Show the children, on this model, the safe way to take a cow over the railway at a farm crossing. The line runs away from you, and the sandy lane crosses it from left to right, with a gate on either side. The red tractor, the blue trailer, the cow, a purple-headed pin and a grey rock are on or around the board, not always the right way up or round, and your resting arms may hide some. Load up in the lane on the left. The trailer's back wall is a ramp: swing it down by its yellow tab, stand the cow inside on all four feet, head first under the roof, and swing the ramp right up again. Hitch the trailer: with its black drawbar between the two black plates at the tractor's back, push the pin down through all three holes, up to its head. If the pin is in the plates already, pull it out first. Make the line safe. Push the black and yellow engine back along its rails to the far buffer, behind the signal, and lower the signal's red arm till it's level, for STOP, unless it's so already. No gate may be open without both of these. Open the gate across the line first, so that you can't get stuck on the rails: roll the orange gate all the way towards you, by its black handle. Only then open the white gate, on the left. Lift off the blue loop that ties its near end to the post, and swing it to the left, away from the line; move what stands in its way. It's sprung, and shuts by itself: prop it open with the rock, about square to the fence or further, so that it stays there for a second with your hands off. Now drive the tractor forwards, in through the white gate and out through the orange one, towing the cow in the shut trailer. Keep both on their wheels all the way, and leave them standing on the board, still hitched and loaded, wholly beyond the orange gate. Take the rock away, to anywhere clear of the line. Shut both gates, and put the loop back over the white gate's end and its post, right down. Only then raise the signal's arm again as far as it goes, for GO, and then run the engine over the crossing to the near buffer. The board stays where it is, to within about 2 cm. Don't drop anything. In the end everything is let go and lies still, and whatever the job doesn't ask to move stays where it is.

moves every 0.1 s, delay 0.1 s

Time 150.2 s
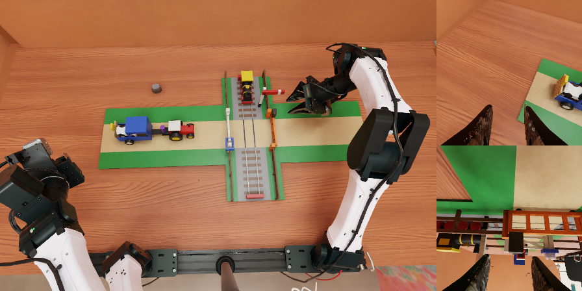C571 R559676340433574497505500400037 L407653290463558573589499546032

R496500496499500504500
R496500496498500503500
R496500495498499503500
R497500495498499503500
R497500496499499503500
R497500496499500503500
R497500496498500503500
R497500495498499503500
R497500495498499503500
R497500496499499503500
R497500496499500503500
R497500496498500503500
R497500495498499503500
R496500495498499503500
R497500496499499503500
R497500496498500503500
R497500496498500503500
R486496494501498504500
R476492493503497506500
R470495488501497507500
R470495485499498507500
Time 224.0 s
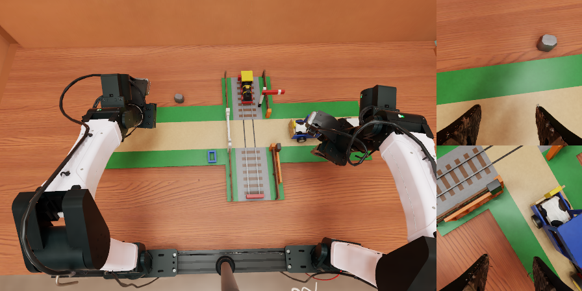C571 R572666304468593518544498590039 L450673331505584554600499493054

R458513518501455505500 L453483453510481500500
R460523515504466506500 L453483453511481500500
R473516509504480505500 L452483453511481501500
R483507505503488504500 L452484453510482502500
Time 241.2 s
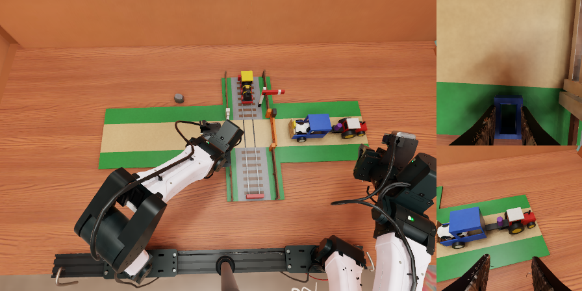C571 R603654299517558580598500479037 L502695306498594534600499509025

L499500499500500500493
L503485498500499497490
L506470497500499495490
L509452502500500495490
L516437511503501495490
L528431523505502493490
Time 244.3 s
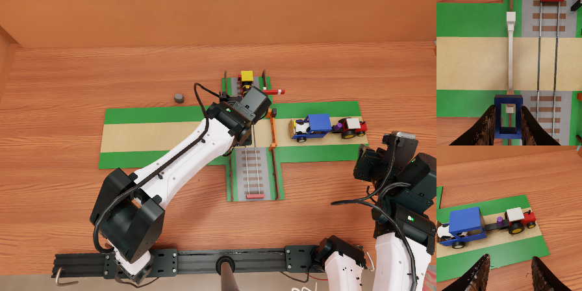C571 R603654299517558580598500479037 L515672314500594534600499504025

L500502499
L500502499
L500502499
L500502499
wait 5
L500504500
L500509499
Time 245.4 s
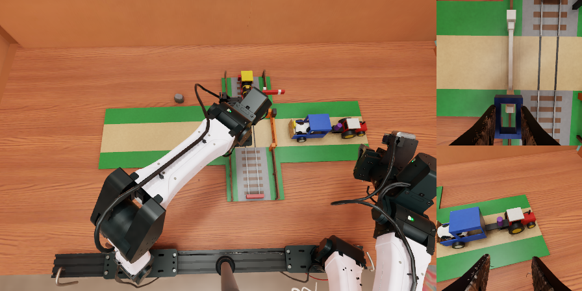C571 R603654299517558580598500479037 L515672314500594533600499505025

L501513499501500500490
L501515498
L501515498
L500514499500499501490
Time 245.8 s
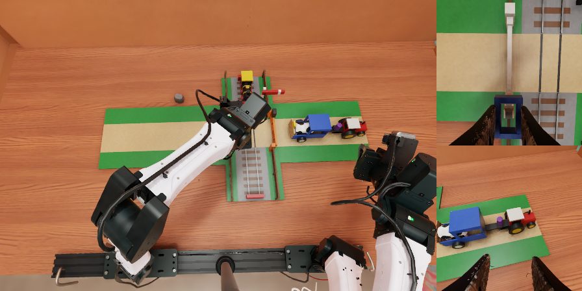C571 R603654299517558580598500479037 L515677314500594534600498504025

L500513500
L500512500
L499507500
L499506500
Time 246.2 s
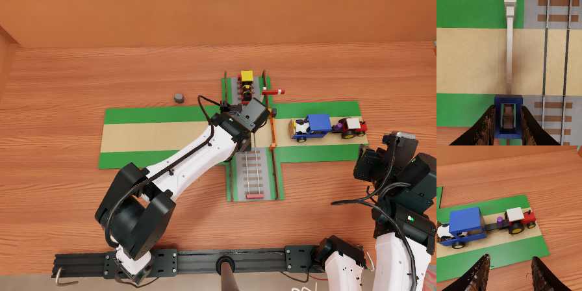C571 R603654299517558580598500479037 L515681313499594534600499505025

L500506501
L500507501
L500508500
L500508500
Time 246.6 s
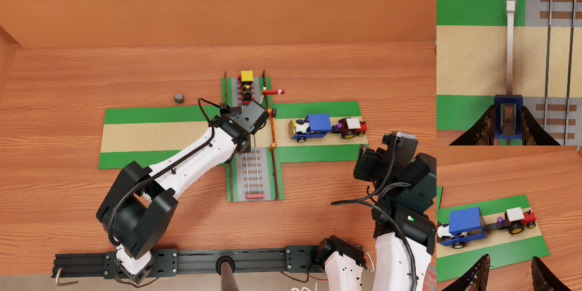C571 R603654299517558580598500479037 L515684313499594534600499505025

L500506501
L501504501
hold
hold
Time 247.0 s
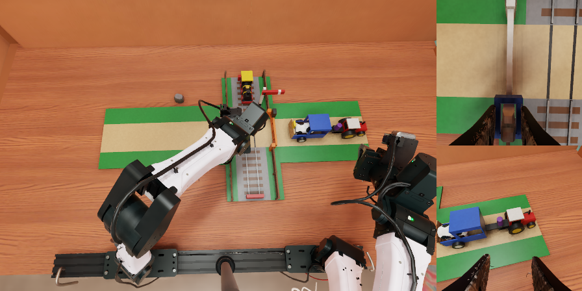C571 R603654299517558580598500479037 L515685314499594534600499505025

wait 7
R488502509503505507500 L500501500500500500516
R476505517505510514500 L500500500500500500516
R462509527508518524500 L505480501501501497512
R458512532510525532500 L510456502503501493500
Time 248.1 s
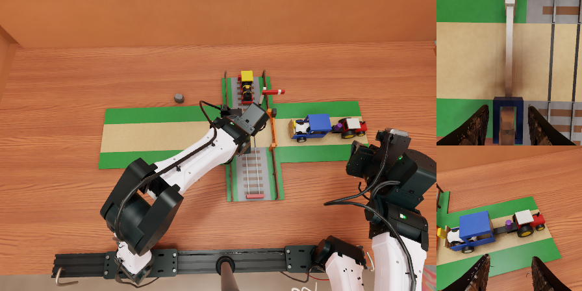C571 R596654303514556582597508478037 L515687314498594534600500505040

R457516534511531539500 L501441505504500492500
R459519533511534543500 L494431509507499490500
R459518533513535546500 L470441500508496489500
R459515534515534547500 L447457493509494488500
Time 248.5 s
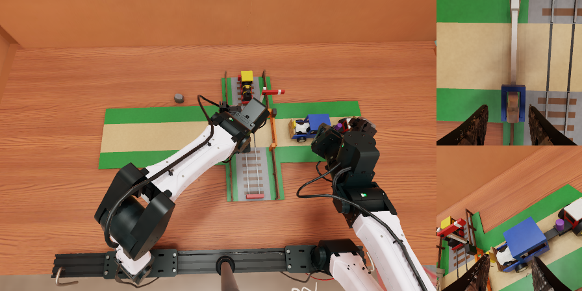C571 R577658315510551585582544464037 L513679312499594533600499506041

R457515534515532549500 L432470485508493490500
R456513535516530551500 L431476482508493492500
R456507539517527551500 L436475483510494493500
R455500543519525551500 L437475484512495494500
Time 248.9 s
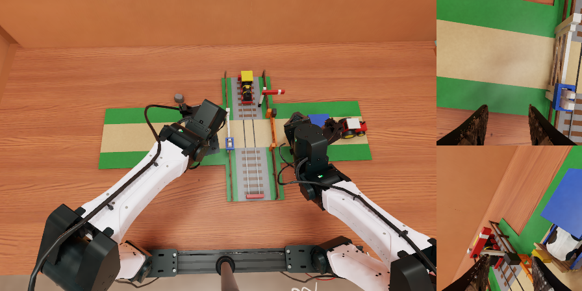C571 R561666326511546588540579454037 L491672308502591541598490518041

R470501544515518538500 L436475484513495496500
R484504543509512526500 L436476484513496498500
R495501530505507514500 L436477484514496501500
R497494519504504508500 L437478484515497502500
